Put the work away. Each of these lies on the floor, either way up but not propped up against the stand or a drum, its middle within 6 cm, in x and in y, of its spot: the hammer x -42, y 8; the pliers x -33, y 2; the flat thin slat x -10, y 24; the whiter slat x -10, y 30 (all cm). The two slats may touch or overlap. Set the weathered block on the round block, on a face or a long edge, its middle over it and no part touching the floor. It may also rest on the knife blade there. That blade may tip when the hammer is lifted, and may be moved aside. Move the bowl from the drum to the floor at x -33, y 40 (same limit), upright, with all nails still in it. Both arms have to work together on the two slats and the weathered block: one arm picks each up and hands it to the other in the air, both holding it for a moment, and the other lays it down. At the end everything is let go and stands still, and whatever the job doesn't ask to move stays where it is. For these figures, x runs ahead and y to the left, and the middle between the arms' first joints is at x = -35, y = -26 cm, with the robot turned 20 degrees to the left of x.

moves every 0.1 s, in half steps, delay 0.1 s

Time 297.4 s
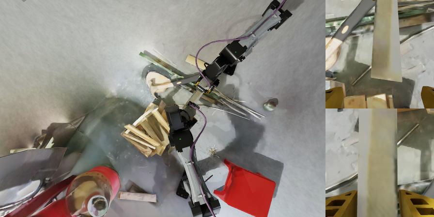C581 R549711309462581456422497562038 L527703279530579553579510440079

hold
L510510513496502500500
L519524522489502496500
L527534536485504496500
L527532545485502496500
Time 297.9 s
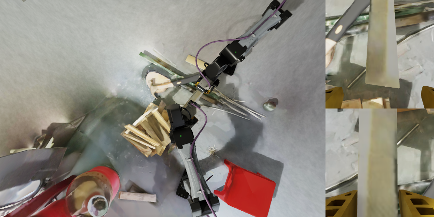C581 R549711309462581456422497562038 L531709281534582547578504437079

L521520543489502496500
L516518536490500498500
L510516528493500499500
L509514525495500498500
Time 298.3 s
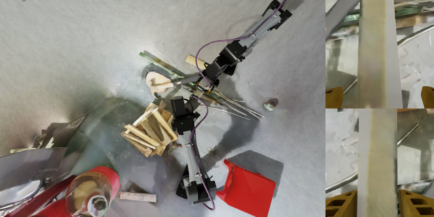C581 R549711309462581456422497562038 L535715287537584540576497435079

L503504516
L499494513
L498484510503498501460
L498484510503500501460
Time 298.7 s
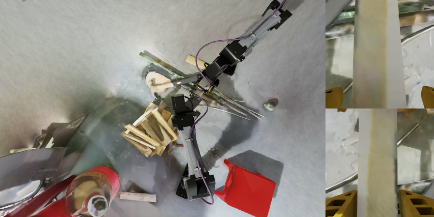C581 R549711309462581456422497562038 L536717288538584538576494436060

L498484510503500503460
R497502503 L500484509503500501460
R497502503 L499484507503500501460
R497502503 L497484508503500501460
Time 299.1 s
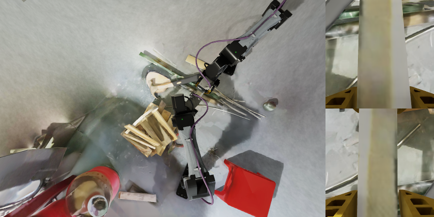C581 R549711309463581455421498562038 L536717288538585538577494436045

R497502503 L498484510
R497500503 L500484509
R497502503 L499484507
L499484507
L497484508
L499484507
L500484509
L499484507
L499484507
L499484507
L499484507
L499484507
L499484507
L499486507
L500486509
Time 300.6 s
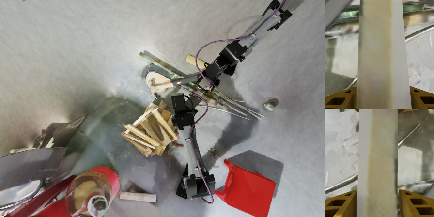C581 R549710309463581455421498562038 L535717288537585537577494436045

L500488509
L500490509506500499490
L500490509506500499490
L500490509506500499490
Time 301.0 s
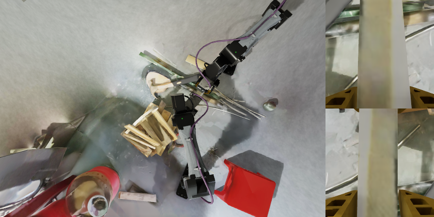C581 R549710309463581455421498562038 L535717287537585537577494436045

L500490509506500499490
L500490509506500499490
L500490509506500499490
L500490509506500499490
L500490509506500499490
L500490509506500499490
R501502502500500500534 L500490509506500499490
R501502502500500500534 L501490508506500499490
R503502501500500500530 L501492508
L501504493
R504502498 L501512482492500501490
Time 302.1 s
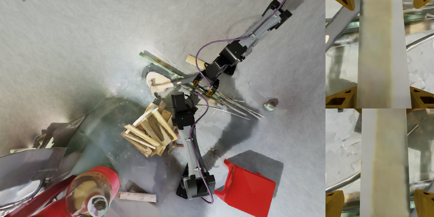C581 R549710309462581456422497562071 L535714292538582543577498436045

L501514478490500502490
R504500498 L501514478490500502490
R509486505 L501514478490500502490
R513470509 L501514478490500502490
R522450519 L501514478489500500490
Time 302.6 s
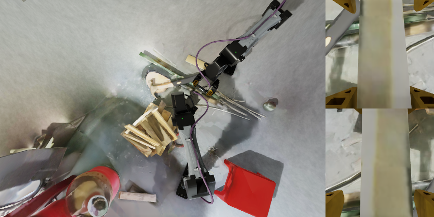C581 R549711310462582457422497562071 L535714292538582543577498436045

R525428522 L500516476487500501490
R523414522 L485516456489500500490
R521418523 L469516437489498500490
R523438522 L458502407489490500490
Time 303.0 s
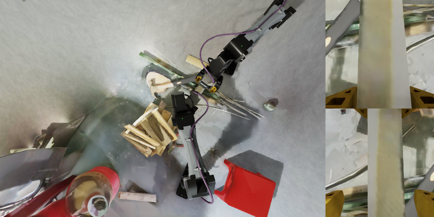C581 R551702312461581456422497563071 L535713291538582543577498436045

R524454520 L445488382492480501490
R519470513 L446462366494466501490
R515476509 L453446357494454501490
R511478504 L456442353491444500490
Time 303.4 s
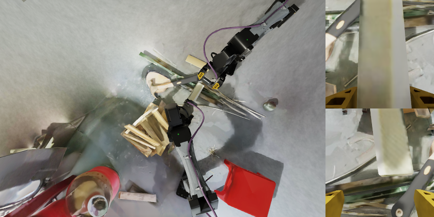C581 R553698315462582457423497563071 L527705279532579552584502445045

R507476501 L451450353486436498490
R504474500495496502500 L444468350480430496490
R504474498495496502500 L436484347476426495490
R504474498495496502500 L430496343475424494490
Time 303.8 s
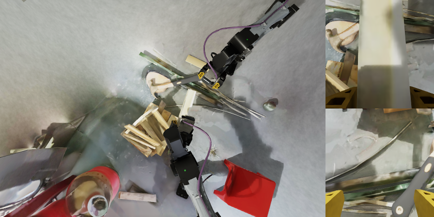C581 R553698316463583458422497563071 L519688261515574566596506472045

R504472498495496502500 L427498342477422493490
R504474498495496502500 L422500342478422495490
R504474498495496502500 L423500344480426494490
R504476498495496502500 L424512346481428493490
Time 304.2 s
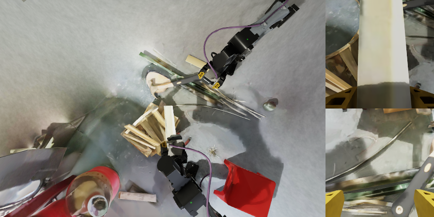C581 R553698316463583458423497563071 L503680237485574565598505518045

R504476498495496502500 L428522350482432490490
R504476498495496502500 L435544365484444490490
R504476498495496502500 L435554380486452489490
R504476498495496502500 L432582403489462490490
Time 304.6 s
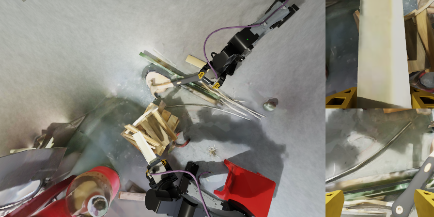C581 R553698316462583458423497563071 L488680215461576553584506553045

R505478496495496502500 L427612421489468485490
R506484495496496500500 L424632442491474489490
R506492495 L413634453490478493490
R506498495 L412638465488482499490
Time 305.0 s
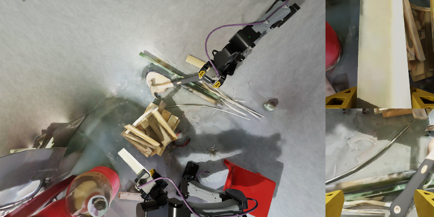C581 R553695316461581457422496563071 L478694204456579543573503568045

R506500495 L410640466486482502490
R505500496 L412642469486482502490
R504500494 L411644472486482502490
R504500494 L416638474486482502490
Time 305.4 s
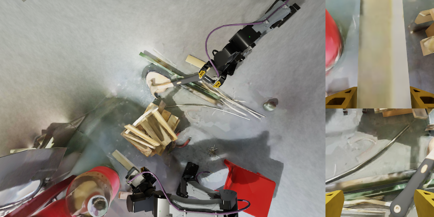C581 R553695316461582457422496563071 L465716201456581539569503572045

R506498493 L422630474485482505490
R506498493 L436610479485484507490
R506500493 L448598482487488506490
R506500493 L462580484488490503490
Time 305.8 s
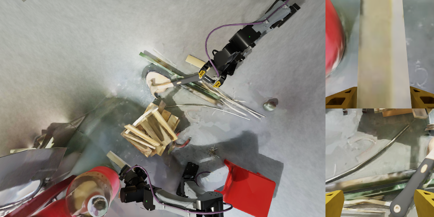C581 R553695316461582457422496563071 L454734200454582533565505576045

R506498493 L475572483489490500490
R506498493 L487568486490492498490
R506498493 L494570487491492495490
R504498494 L501572488490494493490
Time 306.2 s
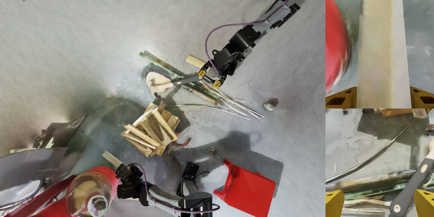C581 R553695316461582457422496563071 L447741200450581532563508577045

R504498494 L506570489490494492490
R504500494 L514558487490494492490
R504500494 L518546486491494491490
R502500495 L523540483491494491490
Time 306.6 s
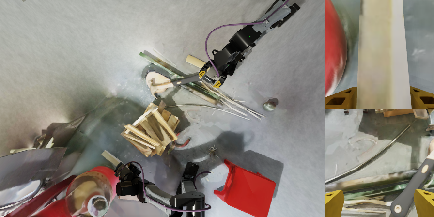C581 R554695316462582457422496563071 L444745200449580531563509577045

R502500495 L526540484491494489490
R502500495 L530544484490494487490
R502500495 L532544483492494486490
R502500495 L532544483492496486490
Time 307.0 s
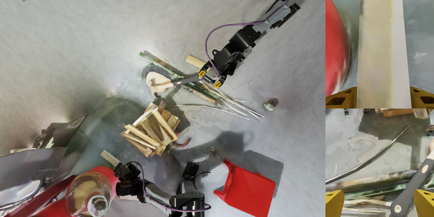C581 R554695316462582457422497562071 L443745200448579531562510578045

R503500497 L532544483492496486490
L532544483492496486490
L532544483492496486490
L532544483492496486490
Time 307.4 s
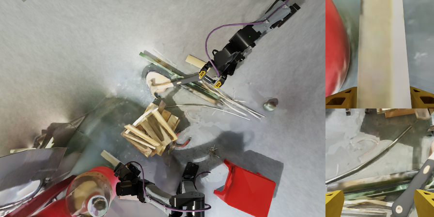C581 R554695316463582456422498562071 L443745200447579531562511578045

L532544483492496486490
L528540485492496486490
L517524488492496493490
L507510492496498495490
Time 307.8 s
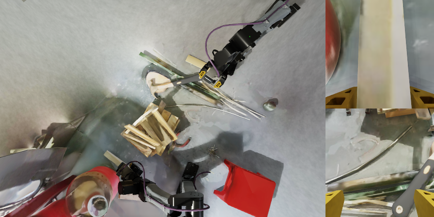C581 R554695316463582456422498562071 L446749199451582529562509578045

L506506493
L506506495
L505506498
L505506498
L505506498
L505506498
L505506498
L505506496
L506506495
L505504498
L505504498
L505504498
L505504498497500497514
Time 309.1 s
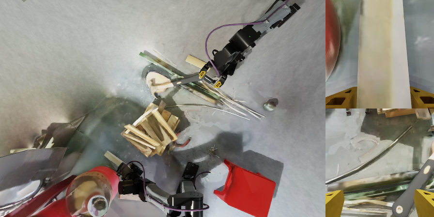C581 R554695315463582456421498562071 L446750199451583528561509578045

L506504499497500497512
L505504498498500496511
L505504496
L505504498
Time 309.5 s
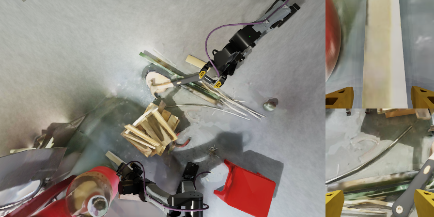C581 R554695315463582456421498562071 L446750199451583528561510579057

L506504499
L514482498
L523462496
L540432486499498498500
L549406478498496501500
L569402454499488503506
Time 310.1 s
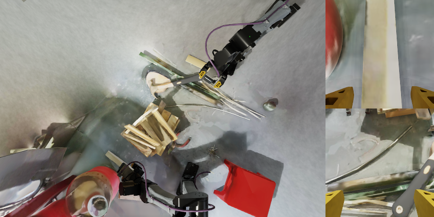C581 R554695315463582456421498562071 L449744198450582528561510579057

L589414434500482500506
L606434415502472499507
L621458413505470498500
L625482413509466496507
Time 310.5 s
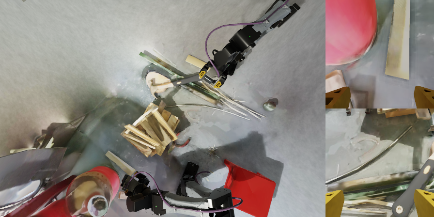C581 R554695315463582456421498562071 L460726183438576517545517588066

L622490415511464500505
L608514419512462503507
L594534425514462507505
L562560448513474505505
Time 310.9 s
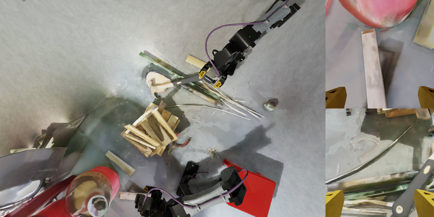C581 R554695315463582456421498562071 L474724166431573502520516597074

L532568468512484508500
L499554492505496511500
L479536496499502513500
L475510494497504512500
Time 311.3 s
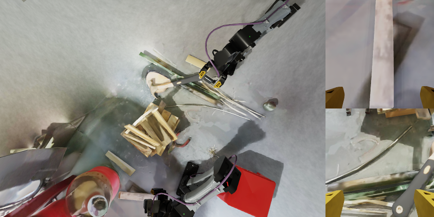C581 R554695315463582456421498562071 L482736160432573497507510599077

L478494495497502512500
L484484498496502511500
L489486505498502510500
L494490507501502506500
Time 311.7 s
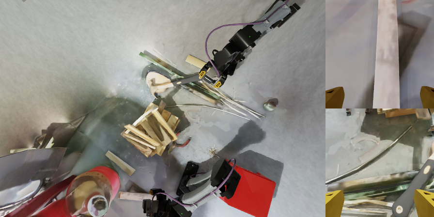C581 R554695315463582456421498562071 L479738159431572496507512599077

L496492506501502506500
L496492506
L496492506
L496492506
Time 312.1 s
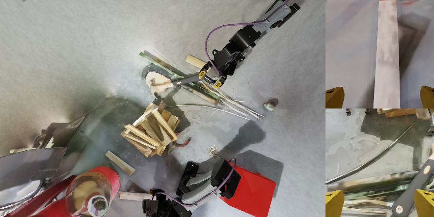C581 R554695315463582456421498562071 L479738159430572496507512599077

L497494508
L497494508
L497494508
L497494508
L497492508
L499494507
L498494505
L498498505
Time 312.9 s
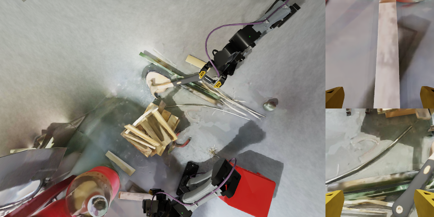C581 R554695315463582456421498562071 L479737159429571496507512599077

L500498504
L500498504
L500498504
L500498504
L500498504
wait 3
L486516502506504495500
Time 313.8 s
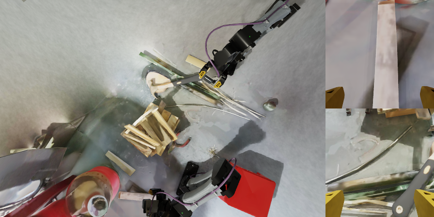C581 R554695315463582456421498562071 L479737159429570497507512599077

L470534502513506490500
L466544502514506487500
L464542499514506487500
L466522489506502495500
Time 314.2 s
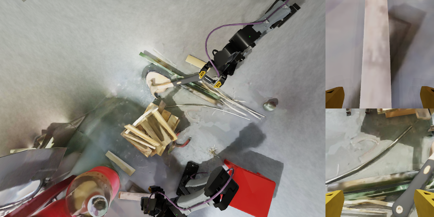C581 R554695315463582456421498562071 L477745162436576506511502599077

L468514482502500499500
L472510482500500500500
L477510482502500499500
L480504485
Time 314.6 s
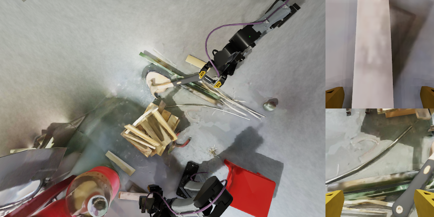C581 R554695315463582456421498562071 L476751162439578510512497599077

L487502491
L496502495500500496460
L498502496502498495460
L498502496502500495460
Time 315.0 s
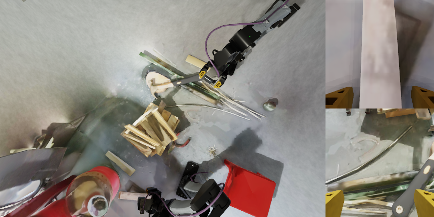C581 R554695315463582456421498562071 L474751161437577510512497599048

L498502496502500495462
L498502496500500496465
L498502496500500496465
L498502496500500496465
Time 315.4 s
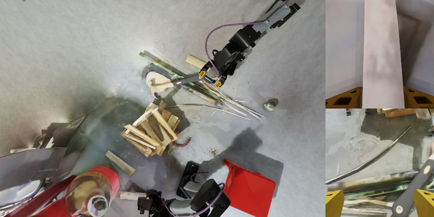C581 R554695315463582456421498562071 L474751161437577510512497599036

L498502496
L498502496
L498502496
hold
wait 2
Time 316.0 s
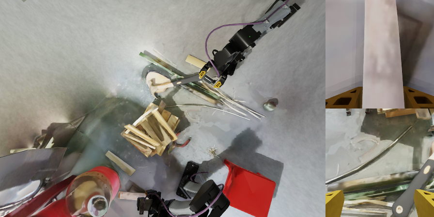C581 R554695315463582456421498562071 L473751160438578510512497599036

L503504501
L503504501
L503504501
L504504500
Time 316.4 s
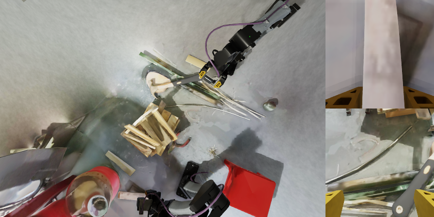C581 R554695315463582456421498562071 L473751160438578510512497599036

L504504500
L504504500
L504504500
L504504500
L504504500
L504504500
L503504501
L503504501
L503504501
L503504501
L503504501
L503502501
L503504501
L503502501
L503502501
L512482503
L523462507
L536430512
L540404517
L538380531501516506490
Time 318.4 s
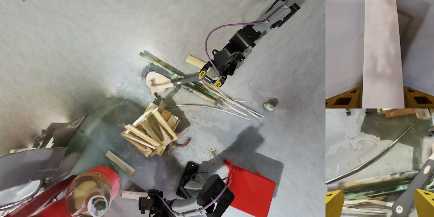C581 R554695315463582456421498562071 L477746162441580509511497599036

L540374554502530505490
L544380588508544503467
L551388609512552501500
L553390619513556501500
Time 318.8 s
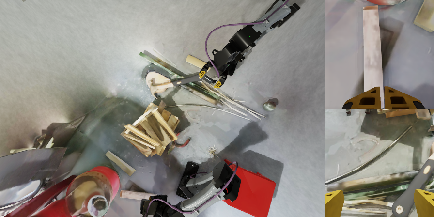C581 R554695315463582456421498562071 L482726166440579512521502598000

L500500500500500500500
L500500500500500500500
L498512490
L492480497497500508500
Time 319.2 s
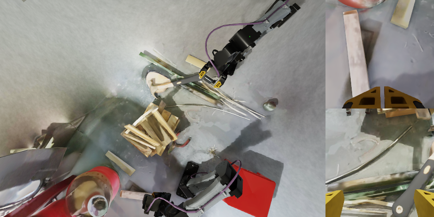C581 R554695315463582456421498562071 L485723172446582519531498595000

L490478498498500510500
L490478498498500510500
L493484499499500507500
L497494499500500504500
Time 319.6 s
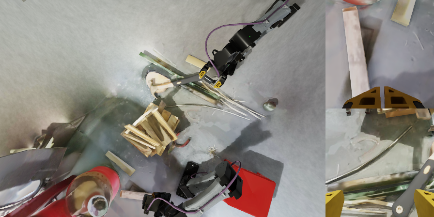C581 R554695315463582456421498562071 L485723172446582518530499595000

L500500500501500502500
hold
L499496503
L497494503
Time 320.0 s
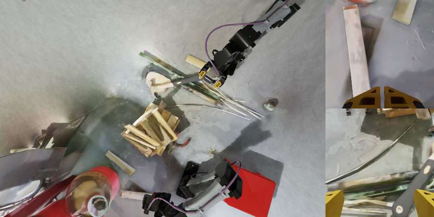C581 R554695315463582456421498562071 L485723171446583517530499595000

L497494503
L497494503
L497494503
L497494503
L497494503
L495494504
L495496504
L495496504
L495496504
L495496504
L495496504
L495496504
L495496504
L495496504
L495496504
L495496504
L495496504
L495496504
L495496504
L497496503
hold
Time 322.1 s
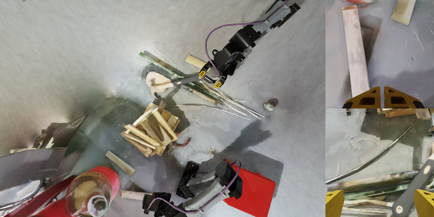C581 R554695315463582456421498562071 L485723172446582518530499595000

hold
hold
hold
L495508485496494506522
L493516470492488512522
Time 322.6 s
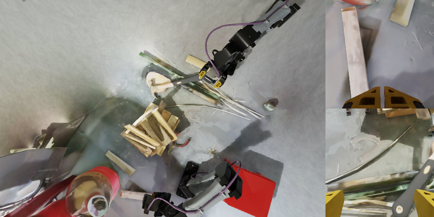C581 R554695315463582456421498562071 L485723172446582519531498595003

L489530450487480521540
L480534437484476529533
L470540434481478531540
L461538437481480531526
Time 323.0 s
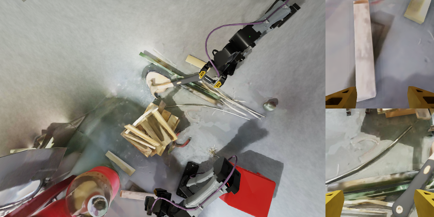C581 R554695315463582456421498562071 L485731166438578510519503598064

L458530451483486525514
L458520460485488520500
L466502467488492516500
L475496474490494511500
